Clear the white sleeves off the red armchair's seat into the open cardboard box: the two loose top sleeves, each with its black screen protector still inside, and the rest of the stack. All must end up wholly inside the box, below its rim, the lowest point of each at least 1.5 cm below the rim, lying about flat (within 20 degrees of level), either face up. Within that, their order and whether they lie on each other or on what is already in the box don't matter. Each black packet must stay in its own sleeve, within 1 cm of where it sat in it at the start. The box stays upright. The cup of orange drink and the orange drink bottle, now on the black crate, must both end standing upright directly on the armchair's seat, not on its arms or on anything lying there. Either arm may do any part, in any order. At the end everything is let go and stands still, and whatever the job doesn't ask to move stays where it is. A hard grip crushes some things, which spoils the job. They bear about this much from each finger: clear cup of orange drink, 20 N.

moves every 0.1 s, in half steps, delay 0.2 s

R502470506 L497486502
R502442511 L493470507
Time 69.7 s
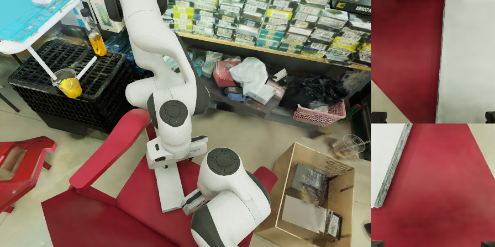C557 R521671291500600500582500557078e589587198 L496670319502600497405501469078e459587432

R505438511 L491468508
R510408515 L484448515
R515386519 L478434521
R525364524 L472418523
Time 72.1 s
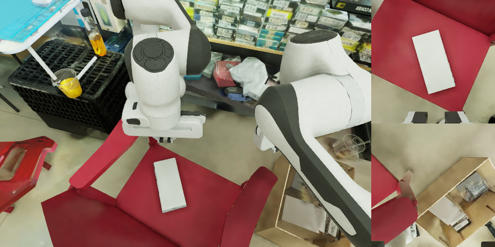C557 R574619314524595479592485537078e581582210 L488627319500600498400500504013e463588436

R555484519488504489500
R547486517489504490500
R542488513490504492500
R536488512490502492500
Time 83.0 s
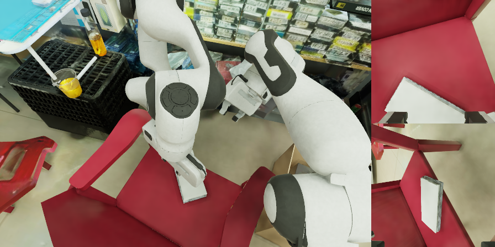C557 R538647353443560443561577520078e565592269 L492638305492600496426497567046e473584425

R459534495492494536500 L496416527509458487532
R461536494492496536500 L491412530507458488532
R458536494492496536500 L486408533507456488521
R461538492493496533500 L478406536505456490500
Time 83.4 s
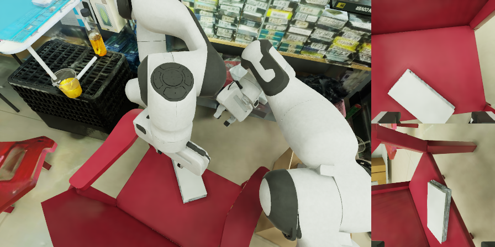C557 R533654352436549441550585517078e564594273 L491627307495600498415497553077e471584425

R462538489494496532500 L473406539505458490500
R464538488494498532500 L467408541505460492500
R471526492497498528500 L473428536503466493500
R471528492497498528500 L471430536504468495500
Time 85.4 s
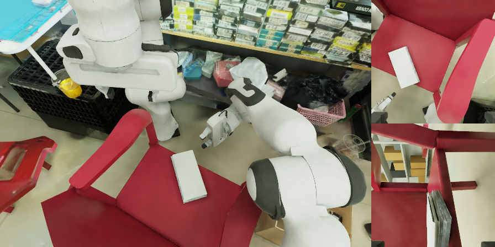C557 R518678343424515436514599506078e562603283 L472584323499600498400499507078e464584426

R491498504501500516500 L492486510503486498500
R492494505501500513500 L494490509503488498500
R494492506501500513500 L495494508503488498500
R494490506500500512500 L497496507502488496500
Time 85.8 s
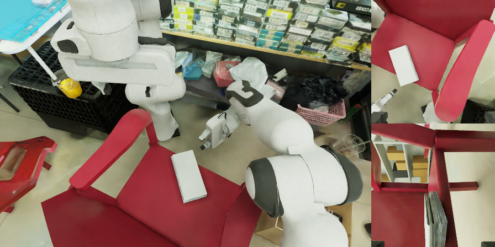C557 R517680343424513436512599505078e562604283 L471582323499600498400499506078e464584426

R494490506500500512500 L497498507502488496500
R494490506500500512500 L497498507502490496500
R496492505502500511500 L497498507502492496500
R499496506500500507500 L499498506503494498500
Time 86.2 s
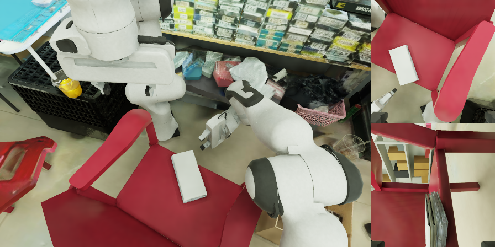C557 R517679343424511437510599505078e562604284 L470582323499600499400499503078e464584426

R499498506 L500498504
R500498504
R499500506
R499498506
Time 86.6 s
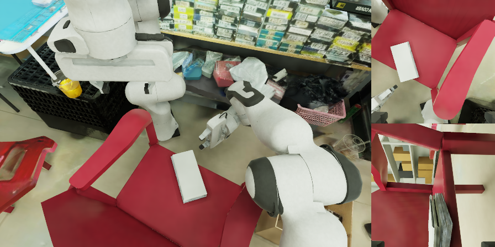C557 R517679343423508437507600505078e562605284 L470582324500600500400500500078e463584425

R499500503
hold
hold
hold
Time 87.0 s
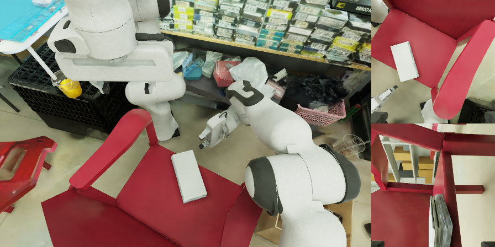C557 R516679344423509437506600506078e562605284 L470582324500600500400500500078e463584425

hold
L498500501e502502503
L488500500499504498500e505500504
L472500501499506498500e510500505
L454498503500510500500e518500505
L435498506500514500500e526500507
L418498510500518500500e532500506
L403496515500520500500e538500504
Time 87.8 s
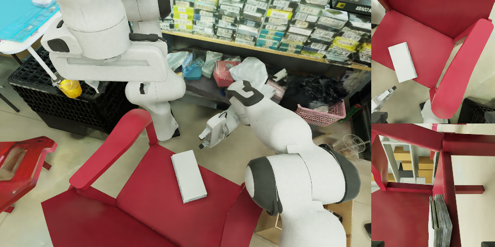C557 R516679344423509437506600506078e562605284 L465582324500600500400500504078e464584426

L389496524500522500500e544500502
L379494533500526500500e549500499
L372494545500528500500e552498495
L367494555500530500500e556498490
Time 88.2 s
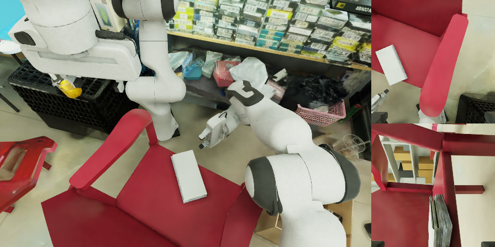C557 R516679344423509437507600505078e562605284 L450581327500600500401500516078e470584426

L364494569500532500500e557498485
L362494584500534500500e560498478
L365494601501536502500e560498471
L371494617503536501500e558498465
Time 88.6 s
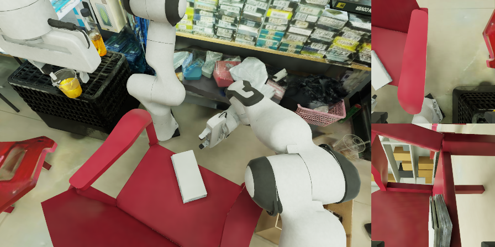C557 R516679344423509437507600505078e562605284 L429580337501600500405500532078e477584425

L379492630502538499500e555498460
L390492642502538499500e551496453
L402492654502540499500e547496448
L417492663502540499500e543498444
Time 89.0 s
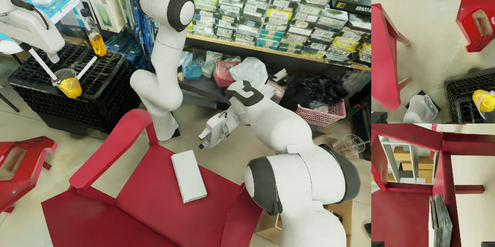C557 R516679344423509437507600505078e562605284 L410579356501600500413501550078e486584420

L434492671502540499500e538498440
L451492675500540500500e532498439
L468492675501538502500e525498436
L484492674502538499500e518498436
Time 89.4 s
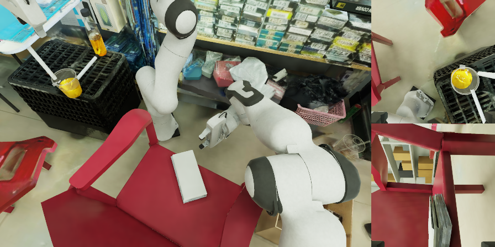C557 R517679344423509437507600505078e562605284 L399578382502600500426501567078e491583413

L501492671502538499500e511498436
L515492664502536499500e505498437
L527494656502534499500e499498439
L539494646502532499500e495498441
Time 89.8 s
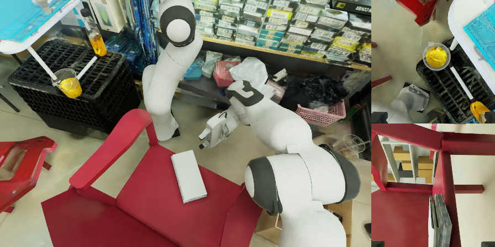C557 R517679344423509437507600505078e562605284 L398577409502600500441501581078e494583404

L546494634502532499500e491498446
L552494621502530499500e487498451
L555494607502526499500e485498455
L555494593502524499500e483498459
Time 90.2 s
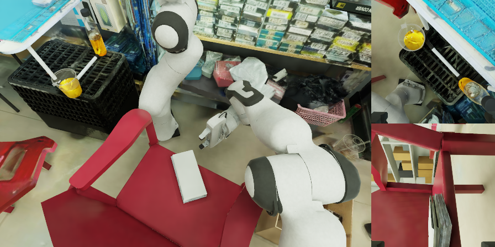C557 R517679344423509437507600505078e562605284 L404576431502600499456502590078e494583397

L554496580502522499500e482498464
L548496564502518499500e483498470
L540496551502514499500e484498475
L530498535501510497500e485498481
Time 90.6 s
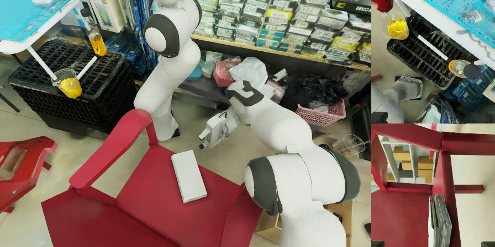C557 R517679344423509437507600505078e562605284 L413575445501600499467502594078e493583392

L520498523501508497500e489498486
L508500512e489498490
L500500504
L498500501
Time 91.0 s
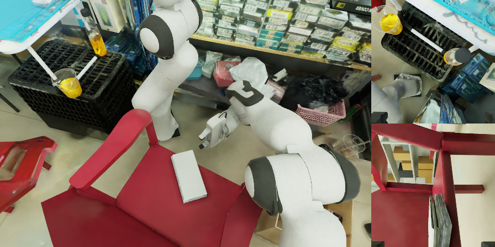C557 R517679344423509437507600505078e562605284 L417575449502600498471502596078e492583390

hold
hold
hold
hold
